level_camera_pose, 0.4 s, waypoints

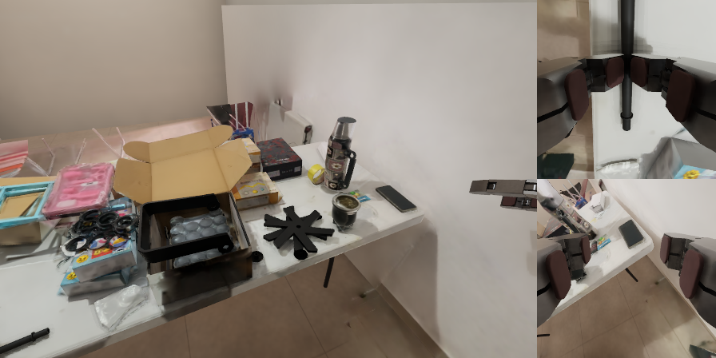R 633 419 573, -22 56 80, 91 41 -4, 101. L -615 656 260, 0 100 0, -48 0 88, 16. Base. Camera 1364, 1 55 83, 100 -2 0
R658605393478556580591541496101 L346664315500600500452500588016 B500500500

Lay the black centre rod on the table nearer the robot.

L346664315500600500452500588053
